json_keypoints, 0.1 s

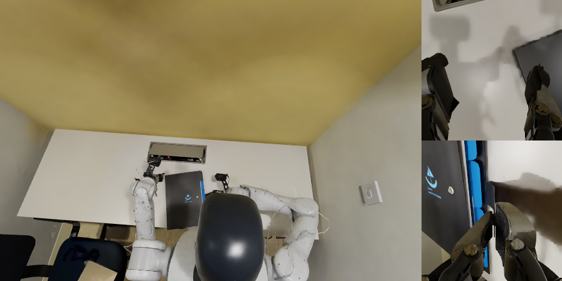R 333 34 47, 12 63 -76, 16 -77 -62, 2. L 418 374 144, 61 4 -79, -17 -97 -18, 70. Camera 75 31 1362, 43 3 -90, 7 -100 0
{"right": {"points": [318.1, -42.3, 138.2, 330.9, 42.2, 53.4, 334.4, 25.4, 40.0]}, "left": {"points": [345.1, 369.3, 239.2, 410.4, 330.4, 136.0, 425.3, 418.0, 151.9]}}

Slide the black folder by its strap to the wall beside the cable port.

{"right": {"points": [317.5, -75.1, 138.7, 332.7, 8.1, 52.9, 335.7, -7.4, 40.7]}, "left": {"points": [345.3, 368.8, 239.2, 410.7, 329.7, 136.1, 425.5, 417.4, 151.8]}}
